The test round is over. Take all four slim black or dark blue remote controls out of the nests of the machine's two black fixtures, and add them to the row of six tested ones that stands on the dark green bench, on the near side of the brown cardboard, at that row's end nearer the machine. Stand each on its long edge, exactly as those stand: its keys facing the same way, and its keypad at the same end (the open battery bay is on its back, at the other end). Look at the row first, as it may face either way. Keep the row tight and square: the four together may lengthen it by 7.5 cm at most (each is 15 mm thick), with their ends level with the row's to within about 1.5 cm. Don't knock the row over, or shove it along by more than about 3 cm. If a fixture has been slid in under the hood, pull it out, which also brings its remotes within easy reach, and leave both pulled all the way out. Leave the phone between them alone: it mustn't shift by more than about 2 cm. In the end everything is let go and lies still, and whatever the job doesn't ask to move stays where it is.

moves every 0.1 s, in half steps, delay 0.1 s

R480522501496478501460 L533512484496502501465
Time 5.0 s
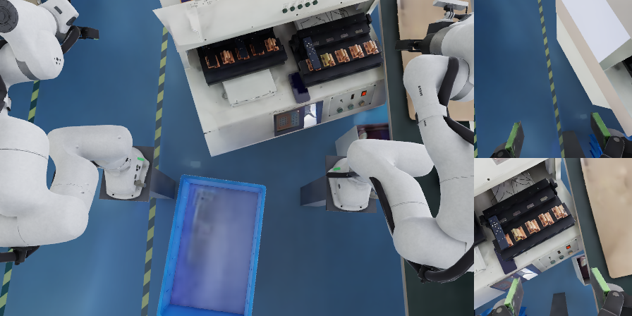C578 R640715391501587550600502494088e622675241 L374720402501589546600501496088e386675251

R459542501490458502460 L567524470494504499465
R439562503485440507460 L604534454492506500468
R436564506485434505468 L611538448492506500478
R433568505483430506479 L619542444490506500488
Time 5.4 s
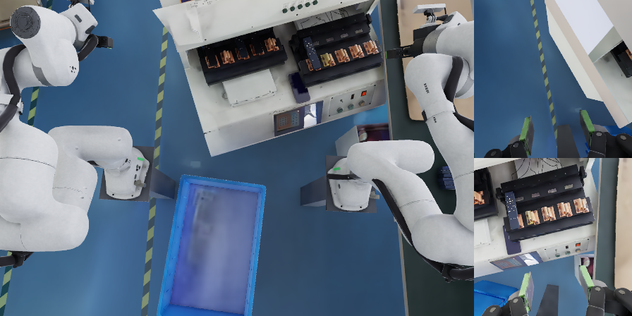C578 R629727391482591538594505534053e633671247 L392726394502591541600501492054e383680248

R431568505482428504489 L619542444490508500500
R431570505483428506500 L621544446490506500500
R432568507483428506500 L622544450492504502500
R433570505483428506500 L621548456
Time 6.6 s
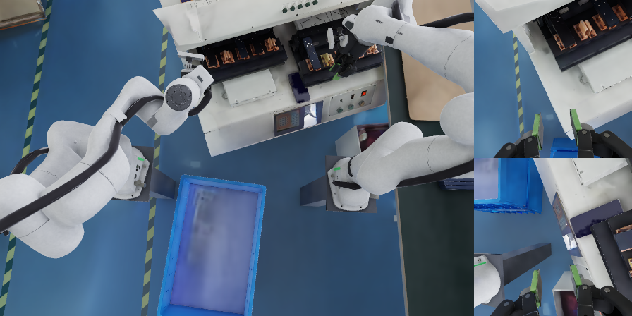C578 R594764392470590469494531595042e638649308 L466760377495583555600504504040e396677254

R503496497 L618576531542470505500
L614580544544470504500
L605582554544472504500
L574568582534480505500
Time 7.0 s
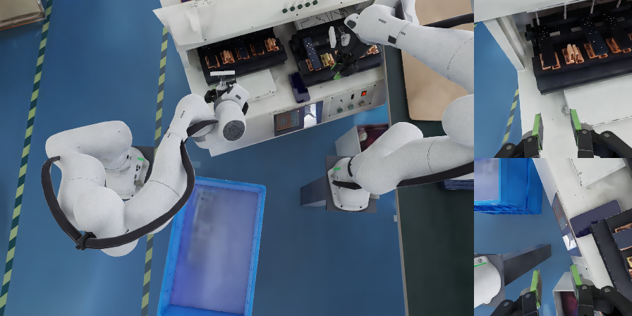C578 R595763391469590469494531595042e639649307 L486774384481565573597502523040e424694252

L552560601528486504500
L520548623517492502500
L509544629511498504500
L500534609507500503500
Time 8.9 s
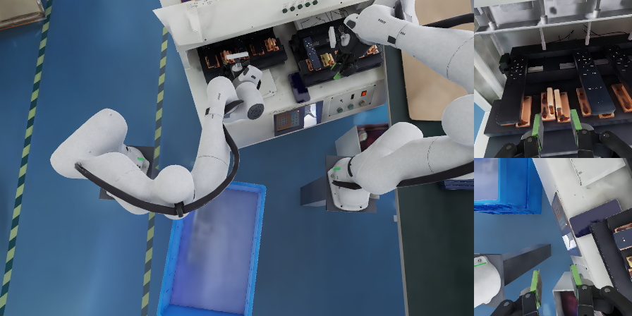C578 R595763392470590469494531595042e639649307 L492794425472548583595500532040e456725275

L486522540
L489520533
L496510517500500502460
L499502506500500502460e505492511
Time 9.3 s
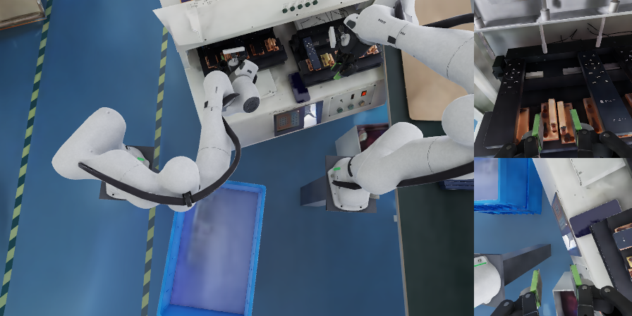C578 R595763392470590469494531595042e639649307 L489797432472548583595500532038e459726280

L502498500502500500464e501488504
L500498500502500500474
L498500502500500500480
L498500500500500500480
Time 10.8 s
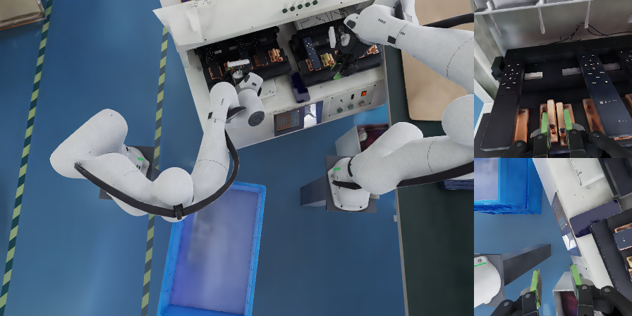C578 R595763392470590469494531595042e639649307 L494797417472547584595500532021e454725270

L522500435e476480468
L522500435
L523500437
L521500440
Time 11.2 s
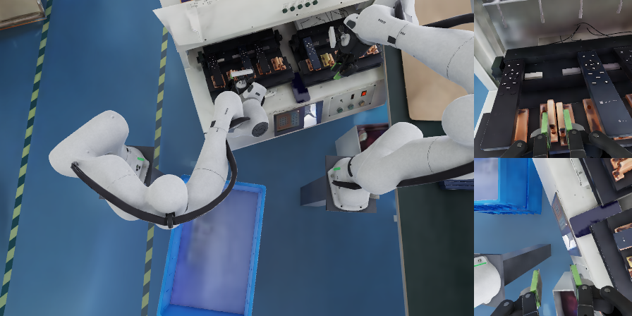C578 R595763392470590469494531595042e639649307 L498797406472547584595500532021e450723265

L521500448
L517500457
L512500473
L511498475
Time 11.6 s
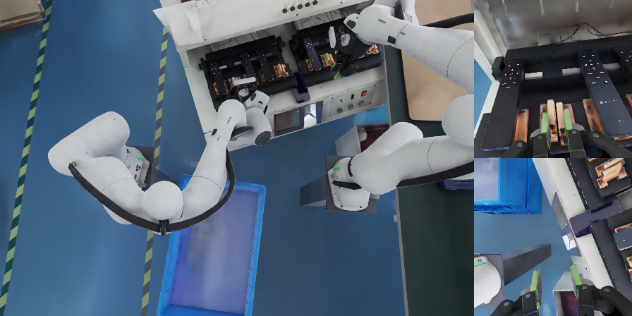C578 R595763392470590469494531595042e639649307 L500797399472547584595500532021e447723261

L513500475
L514498470
L513498468
L514500470
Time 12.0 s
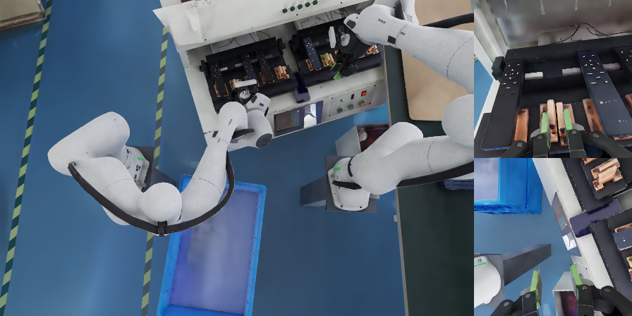C578 R595763392470590469494531595042e639649307 L500797398471547584595500532021e446723260

L515500466
L516500464
L514500464
L500500500500500500490
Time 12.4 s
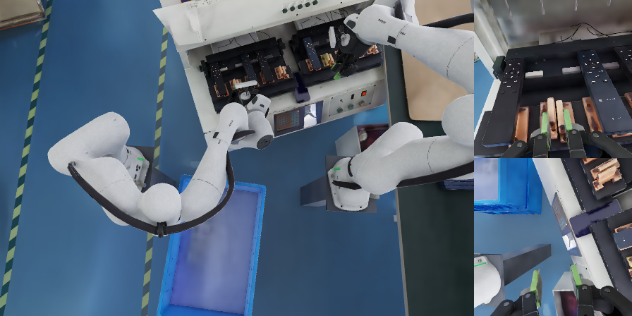C578 R595763392470590469494531595042e639649307 L501797397471547584595501532021e446723260

hold
L496500509
L496500509
L498500509500500500522
L498500509500500500522
L498500509500500500522
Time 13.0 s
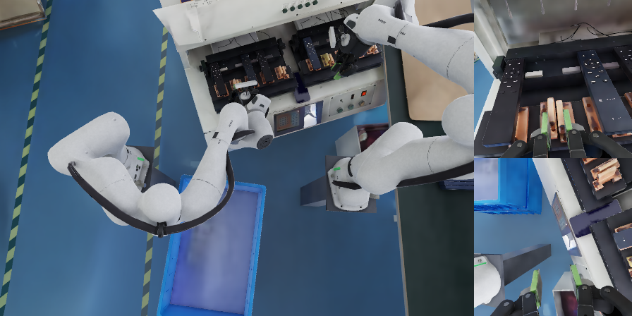C578 R595763392470590469494531595042e639649307 L500797398471547584595500533030e446723260

L501500504500500500512
L503466493
L504432489
L468440468480500494510
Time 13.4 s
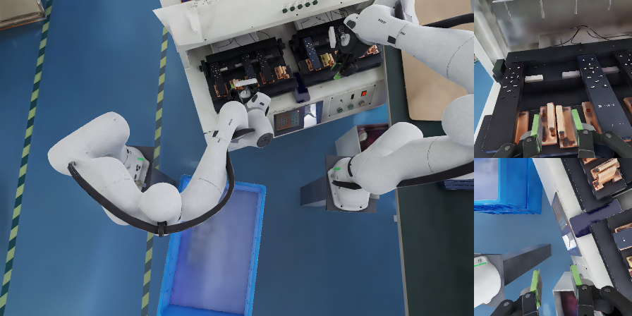C578 R595763392470590469494531595042e639649307 L501791398471546584595500532042e444716260

L431474450460500486510
L420492453456502485507
L438486463466504487500
L475494479484502493500
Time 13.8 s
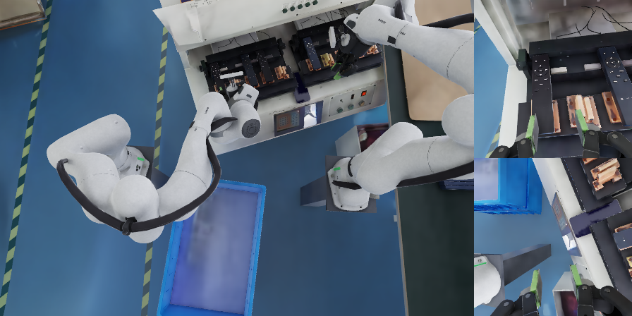C578 R595763392470590469494531595042e639649307 L489787389476568570595500532053e437697259

L490498494
hold
hold
hold
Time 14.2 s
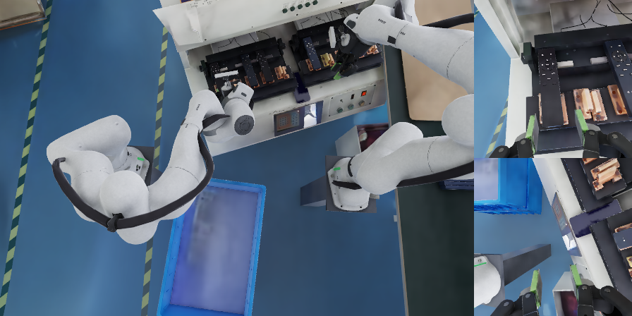C578 R595763392470590469494531595042e639649307 L487787387478571567595500531053e434691260

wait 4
L495514507
L489528515
L485540524
L485542524
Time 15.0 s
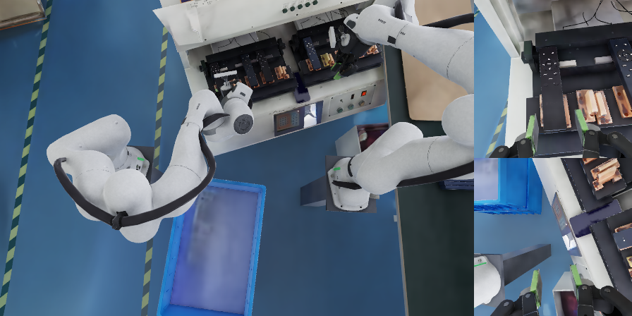C578 R595763392470590469494531595042e639649307 L486790389477571567595500532053e436692262

L493534514
L498526509
L501512504500500500492
L500504502500500500492
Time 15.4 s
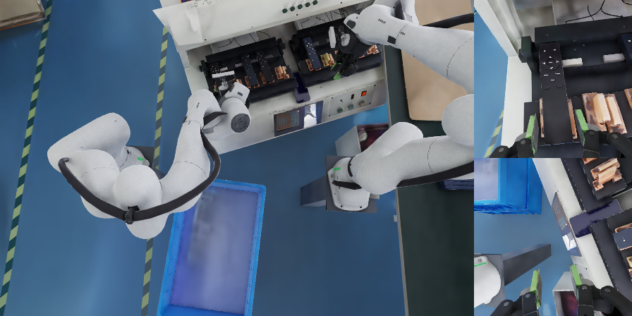C578 R595763392470590469494531595042e639649307 L484797392477571567595500532051e440695264

L502498500500500500466
L502498498500500500471
L500498498500500500475
L500498500500500500480
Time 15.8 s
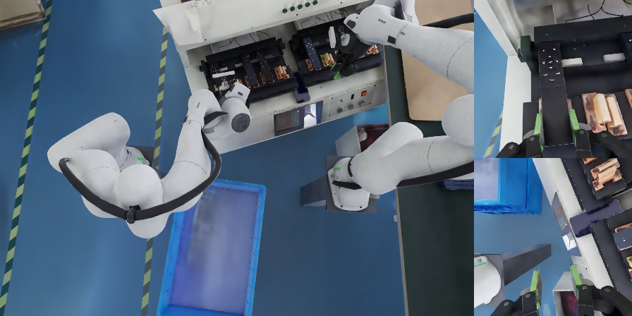C578 R595763392470590469494531595042e639649307 L484797392477571567595500532036e440695264

L500498500500500500480
L500500500500500500480
L500482500
L500464500
L506424490501502504490
L512398481501506504490
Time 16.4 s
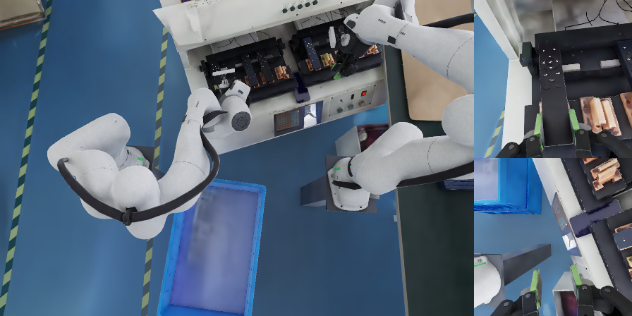C578 R595763392470590469494531595042e639649307 L484791392477571567595500532036e438694263

L547416483508524519490
L576454491514542534490
L596490507519548539490
L595494511519548537490
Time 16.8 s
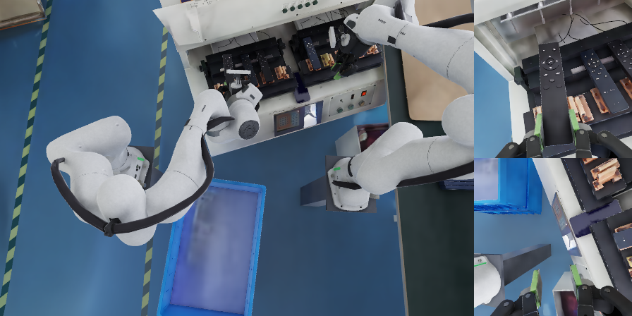C578 R595763392470590469494531595042e639649307 L496777389482562576598515511036e433693258

L590494508516550535490
L592494506517550537490
L592496506517548537490
L594496507516548535490
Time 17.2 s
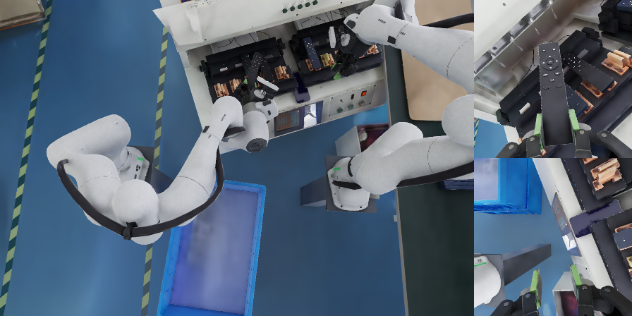C578 R595763392470590469494531595042e639649307 L518775390499547588585546476036e439703258

L594494507516550535490
L592494506516550535490e528534516
L594496506516550535490e532532522
L595498505517550537490
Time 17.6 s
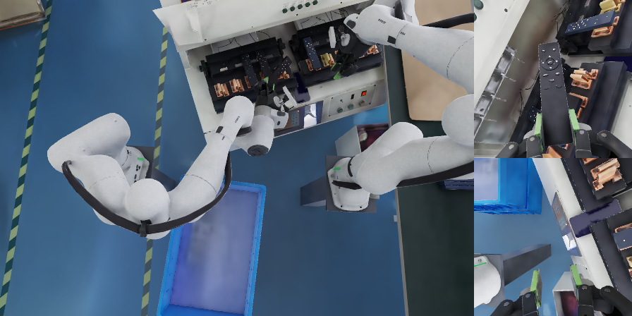C578 R595763392470590469494531595042e639649307 L535774390518540590561567458036e443708261

L594498506517548537490
L595494505516548535490
L595496505516550535490
L594498506514550536490
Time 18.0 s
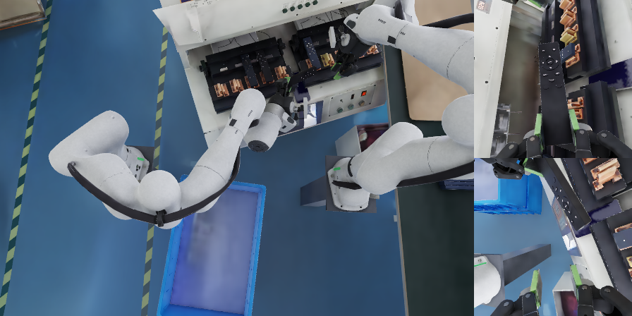C578 R595763392470590469494531595042e639649307 L557773390543537583517587453036e451711270

L594496506514550536490
L595496503515550538490
L584498501513544532490
L574498502510538526490
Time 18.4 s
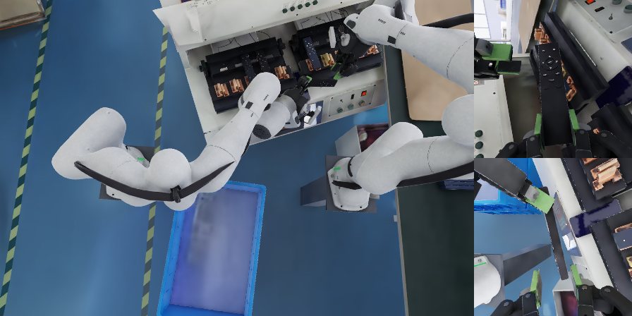C578 R595763392470590469494531595042e639649307 L575772390559541569478591464036e458709283

L539500501505520515490
L513500501499504504490
L498502498
L499502494
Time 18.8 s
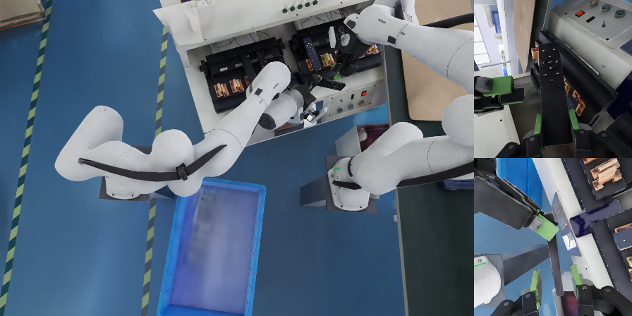C578 R595763392470590469494531595042e639649307 L580772390562544565469590469036e460707292

L498498502
hold
hold
hold
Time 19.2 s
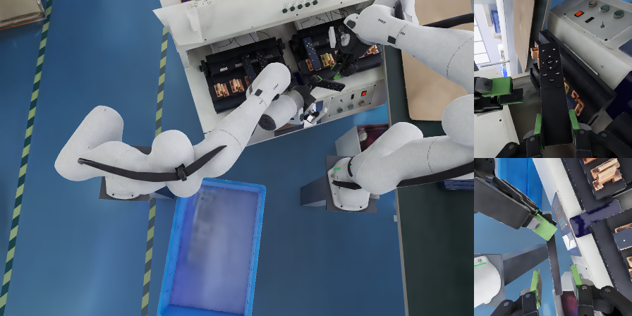C578 R595763392470590469494531595042e639649307 L580772390562544565469590468036e460706292

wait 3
R494514493
R491526488
R486542483
R484546483
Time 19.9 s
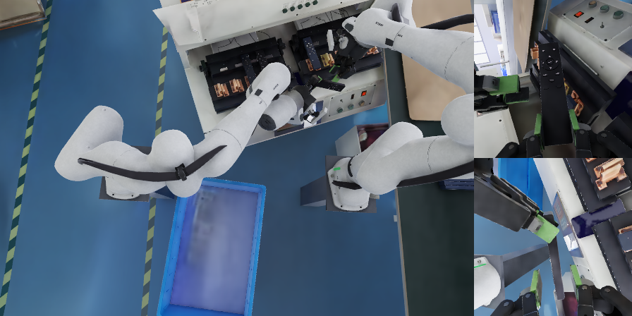C578 R594767390470590469494531595042e638649308 L580772390562544565469590468036e460706292

R484542483
R485536487
R492518494500500502460
R498506498500500502460
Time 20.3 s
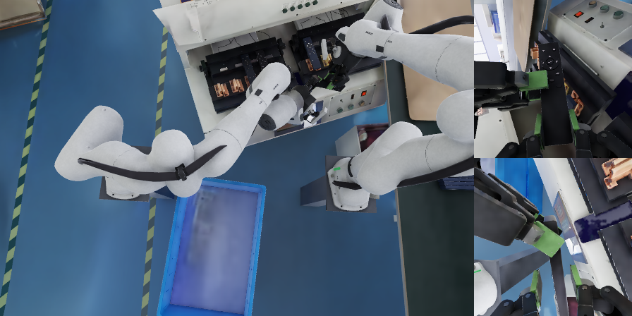C578 R591775386470590469494531595038e636649310 L580772390562544565469590468036e460706292

R500498502500500500462
R498498500500500500472
R498498498500500500482
R498500498498500500485
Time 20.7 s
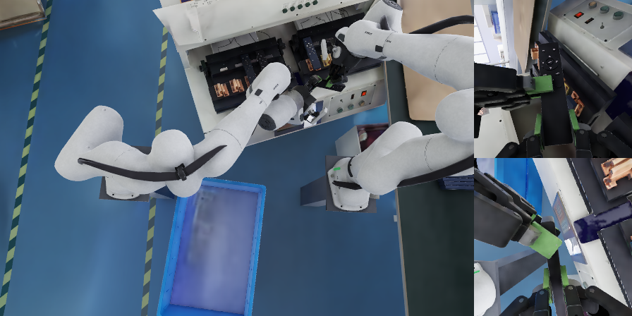C578 R591775387469590469495531595015e636649310 L580772390562544564469590468036e460706292

R498500498498500500485
R498498498498500500485
R498498498
hold
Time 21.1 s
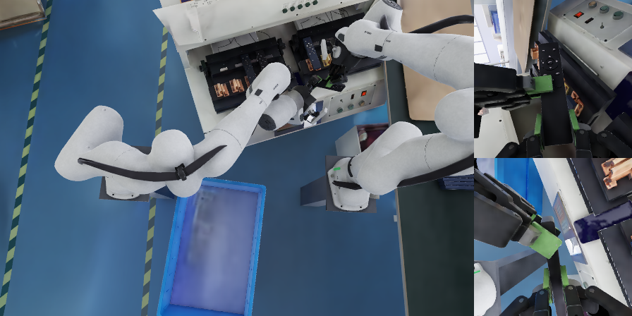C578 R591775387469590469495531595015e635649311 L580772390562544565469590468036e460706292

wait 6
L500500502500500500521
L500500502500500500521
L500500502500500500521
R504500507 L502500498500502500512
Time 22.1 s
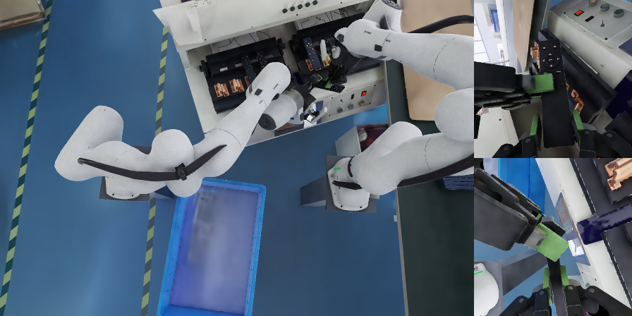C578 R590774386469589467494532594015e636649310 L580772390562544565469590468049e460706291

R539510499502506498490 L490492484
R570518494501510496490 L476484475
R601518492502534489490 L461474462
R605510495502556483490 L455470457
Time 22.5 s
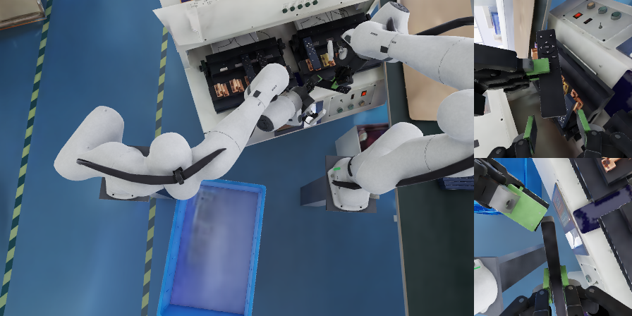C578 R602777386469591471508533594015e638649306 L577770386563544564469590469057e458705287

R611508493503564477490 L449488481492478483500
R613510491501564477490 L446508506484456467500
R612512495501564475490 L446522516485448462500
R612512495501564477490 L451520511485450462500
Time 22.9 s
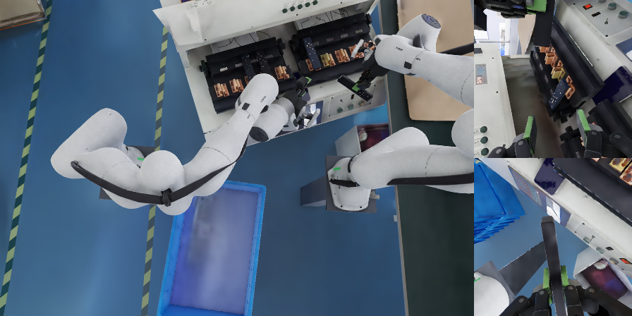C578 R626779385473595486556527578015e642650294 L566771385553540575496590456057e453706275

R611512491501564477490 L448512516485450462500
R612512487499564478490 L448514516483450463500
R612512479499564480490 L448518514483450463500
R611512475499564480490 L449518511484450465500
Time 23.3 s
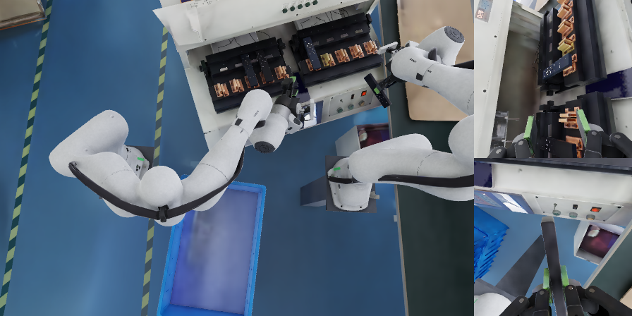C578 R649781383484599496590516541015e639650288 L555774389533538587538579451057e450711268

R613516464498566482490 L450518513486450464500
R610518459496566484490 L452518513483450463500
R609518449497566486490 L452518513483450463500
R608518443497566488490 L451518511483450463500
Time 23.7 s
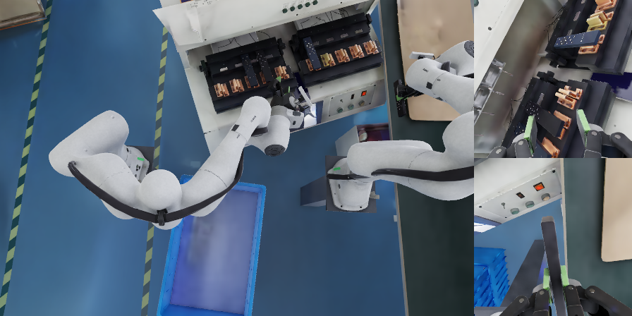C578 R673784374494600500599506492015e635650288 L544778392510543590573558464057e450712267

R606518433498566490490 L451520511483450463500
R605520429498566490490 L452520513481450463500
R601518422496564493490 L452520513481450463500
R596518417497562497490 L454520513481450463500e510492516
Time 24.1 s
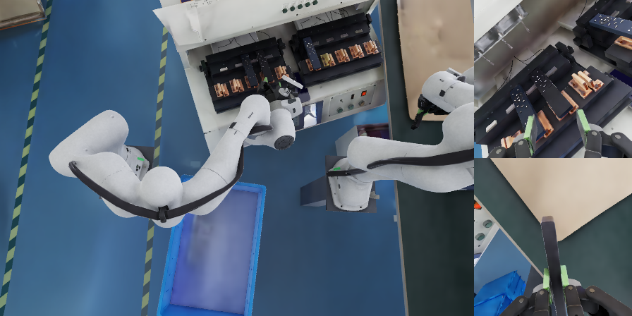C578 R692787361499600500586501449015e633649290 L534781394493552585593534487057e450711269

R595518413500560498490 L453522511483450463500e507494515
R591520412500558498490 L453520511483452463500
R589520412500558498490 L459514509485458469500
R589520412500560500490 L463514508485462471500
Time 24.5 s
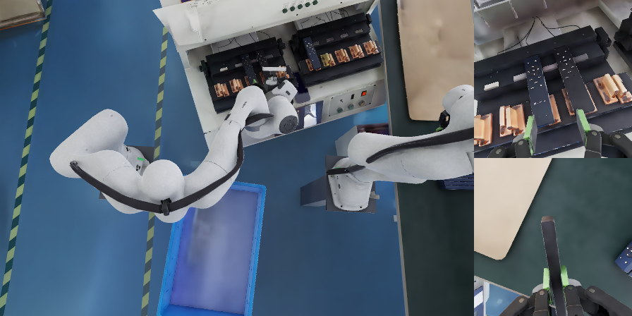C578 R713791340500600500550500413015e637649298 L523786397479567571597506523057e452708273

R591518414500558500490 L480508502492480483500
R589520414498556500490 L494504499
R578516429498548498490 L503500495
R564516436500540498490 L498498498
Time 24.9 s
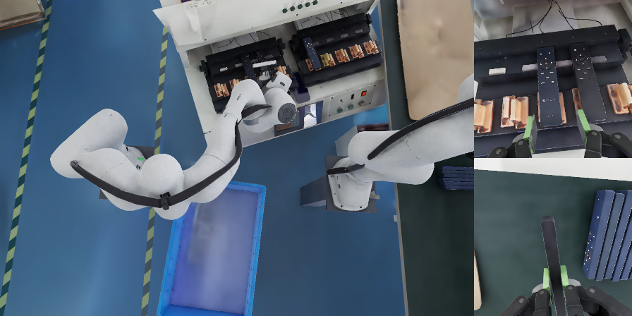C578 R731795322500600499510499400015e643651310 L521787397478571567595500531057e453706275

R532508468502520500490
R510502490
R500498508
hold
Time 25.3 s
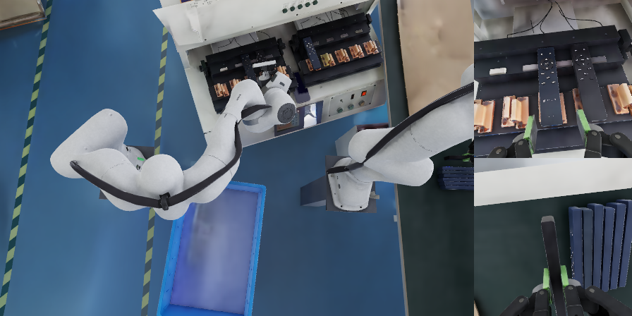C578 R735796318500600500501500400015e647653317 L521787397478571567595500532057e453706275

hold
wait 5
R501518494498502500490 L494514510
R504536489 L487528517
R506554488500502500490 L483542526
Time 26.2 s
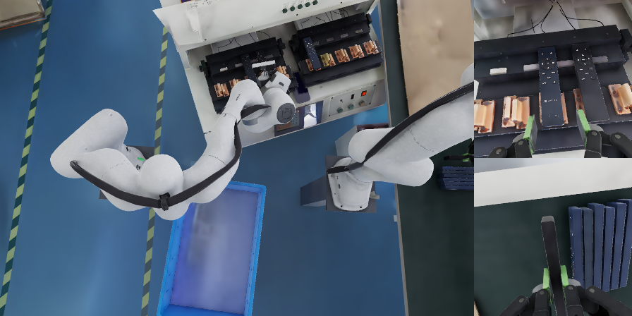C578 R735799316499600499500499400015e649654320 L519789399478571567595500532057e453706275

R507558494 L486544530
R503546497 L492536520
R502538500 L496528511
R503518503 L501512504500500500488
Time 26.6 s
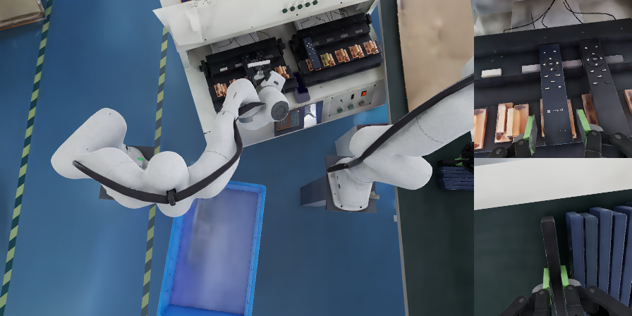C578 R735808315499600499499499400015e656659326 L517796403478571567595500532057e455709277

R502508502 L502504502500500500488
R500500500 L500500500500500500491
L500500500
hold
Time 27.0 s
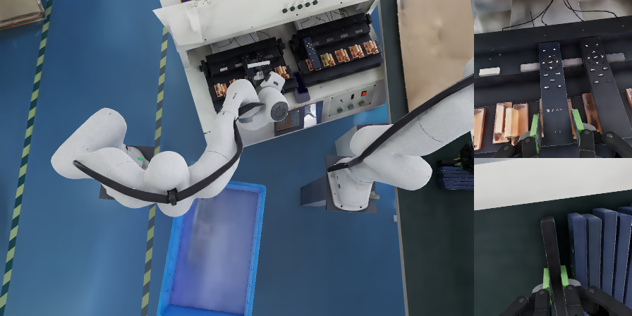C578 R736808315500600500499500400015e657659327 L517797403478571567595500532044e455709277

hold
hold
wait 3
R498500500500500500514 L500500500500500500471
R500500500500500500506 L500500500500500500471
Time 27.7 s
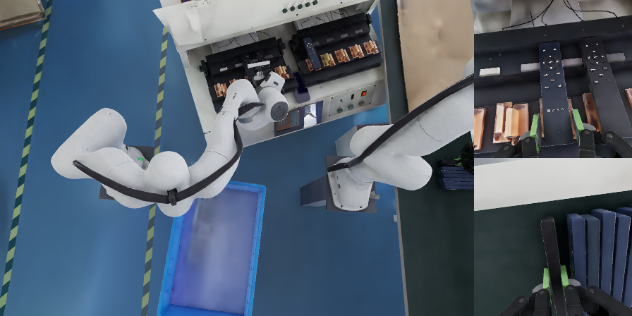C578 R736808315500600500499500400015e657659327 L517797403478571567595500532043e455709277

R500500500500500500506 L500500500500500500475
L500500500500500500480
R500484500 L500500500500500500480
R500468500 L500500500500500500480
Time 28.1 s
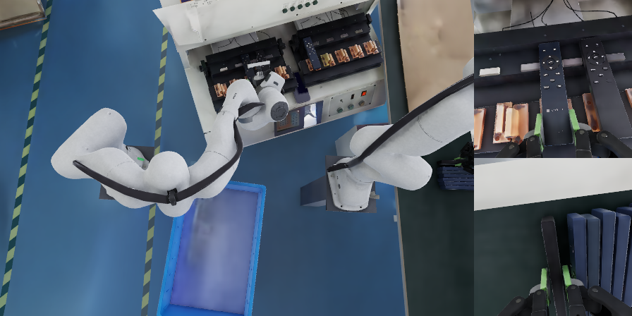C578 R736808315500600499499499400021e655658325 L517797403478571567595500532036e455709277

R498448502 L500482500
R498440500 L500464500
R461454537498476500500 L506424490500502502490
R423472577498450500500 L510398481501506506490
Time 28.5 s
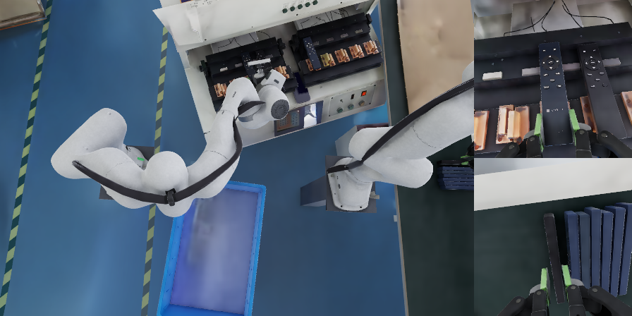C578 R735798316500600500503500400021e649654318 L517792403478571567595500531036e454708277

R402484600500442500500 L532416478509526521490
R414480589502442498500 L549452483516544533490
R420476582500442500500 L561490490521550536490
R414478591500442500500 L558492495521548536490
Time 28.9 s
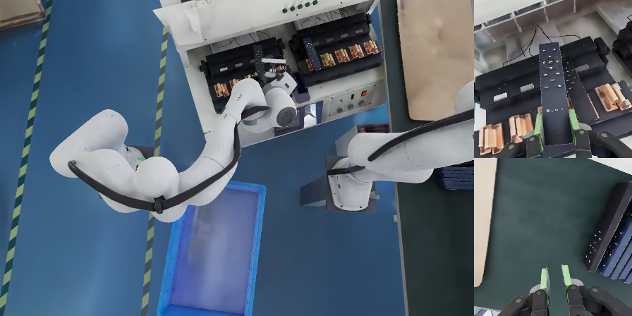C578 R715793338499600500550500413021e638649300 L527777399485561578598519505036e451705272

R414480591498444500500 L558490495518548535490
R415478589500444500500 L560490493518548535490
R411476586500440502500 L560494493519548537490
R408476584502438502500 L558494493519550537490
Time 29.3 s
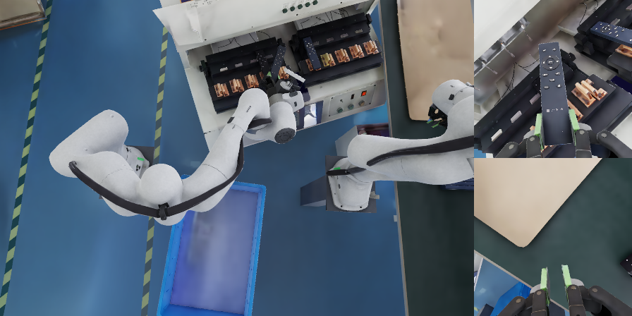C578 R696789357499600500583501444021e634649291 L540776397500548588585546475036e451711270

R403476577501438504500 L560494493518550535490
R402476573501438506500 L558494493518550535490e504520499
R396474567502436510521 L560494493518548535490
R394472565503434512521 L560494493516548535490
